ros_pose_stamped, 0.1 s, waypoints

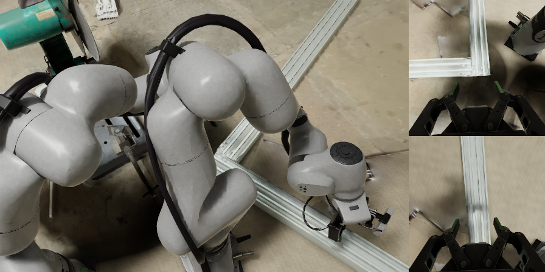R -80 -617 126, -28 -21 -94, -61 79 0, 91. L 320 -307 142, -42 -34 -84, -63 78 0, 90. Camera -254 -143 1107, 51 -14 -85, -26 -97 0
right_pose: {position: {x: -0.0795, y: -0.6167, z: 0.1255}, orientation: {x: 0.316, y: -0.932, z: 0.058, w: 0.168}}
right_gripper: {position: 0.0907}
left_pose: {position: {x: 0.3205, y: -0.3067, z: 0.1423}, orientation: {x: 0.320, y: -0.905, z: 0.093, w: 0.264}}
left_gripper: {position: 0.0902}

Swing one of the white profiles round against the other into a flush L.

right_pose: {position: {x: -0.0870, y: -0.6109, z: 0.1385}, orientation: {x: 0.322, y: -0.930, z: 0.043, w: 0.170}}
right_gripper: {position: 0.0908}
left_pose: {position: {x: 0.3170, y: -0.3039, z: 0.1517}, orientation: {x: 0.326, y: -0.901, z: 0.084, w: 0.274}}
left_gripper: {position: 0.0904}
